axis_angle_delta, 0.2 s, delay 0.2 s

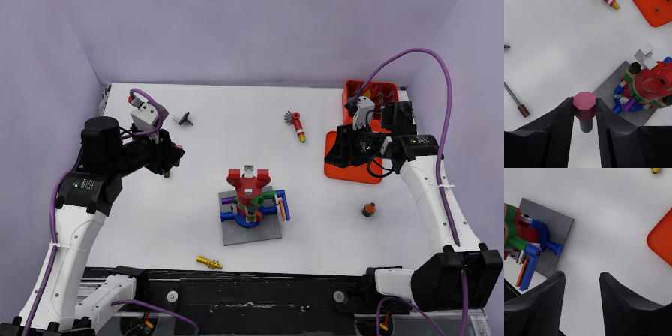R 305 -199 232, 51 57 -64, 49 -81 -33, 32. L 273 185 312, 71 -59 -39, -59 -80 12, 20. Camera -166 15 965, 51 0 -86, 0 -100 0

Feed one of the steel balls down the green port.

right position: 2.1 -3.0 -0.8; rotation: 0.01 0.53 -0.85 22.6; gripper: 3.2
left position: 1.1 1.0 2.4; rotation: -0.54 -0.34 0.77 7.1; gripper: 0.0
